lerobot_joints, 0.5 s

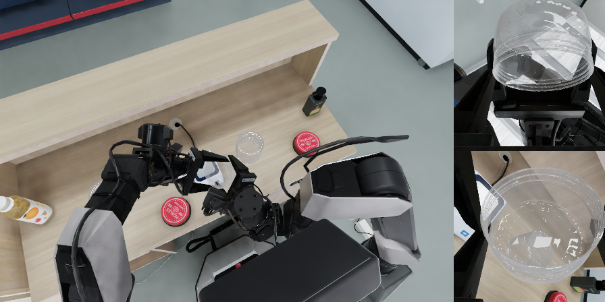R joints 59 116 -35 -69 -55 -44, 342 -69 235, 93 4 -37, 32 -61 73, 86. L joints -34 132 -122 47 -46 -53, 344 -48 253, -28 -79 -54, 33 -61 72, 82. Camera 152 27 846, 36 -20 -91, -48 -88 0
{"right_j1.pos": 59.0, "right_j2.pos": 115.7, "right_j3.pos": -34.6, "right_j4.pos": -68.7, "right_j5.pos": -55.1, "right_j6.pos": -44.2, "right_grip.pos": 81, "left_j1.pos": -34.2, "left_j2.pos": 132.5, "left_j3.pos": -121.5, "left_j4.pos": 46.9, "left_j5.pos": -46.1, "left_j6.pos": -52.8, "left_grip.pos": 78}

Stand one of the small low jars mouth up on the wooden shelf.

{"right_j1.pos": 58.9, "right_j2.pos": 115.8, "right_j3.pos": -34.6, "right_j4.pos": -68.6, "right_j5.pos": -55.1, "right_j6.pos": -44.2, "right_grip.pos": 43, "left_j1.pos": -34.2, "left_j2.pos": 132.4, "left_j3.pos": -121.7, "left_j4.pos": 46.9, "left_j5.pos": -46.0, "left_j6.pos": -52.8, "left_grip.pos": 100}
